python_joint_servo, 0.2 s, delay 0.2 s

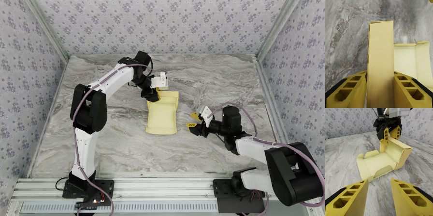R joints 14 75 15 31 -43 -20, 265 -122 99, 46 82 -35, 87 -49 0, 40. L joints -26 128 108 -56 32 64, 406 21 91, -3 -56 -83, -100 4 1, 36. Camera -112 -3 855, 50 1 -86, 0 -100 -1
right.servo_j([0.238, 1.308, 0.269, 0.548, -0.759, -0.351])
right.gripper.move(0.040)
left.servo_j([-0.457, 2.231, 1.886, -0.973, 0.551, 1.110])
left.gripper.move(0.036)

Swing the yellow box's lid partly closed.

right.gripper.move(0.041)
left.servo_j([-0.455, 2.222, 1.996, -1.089, 0.549, 1.102])
left.gripper.move(0.032)
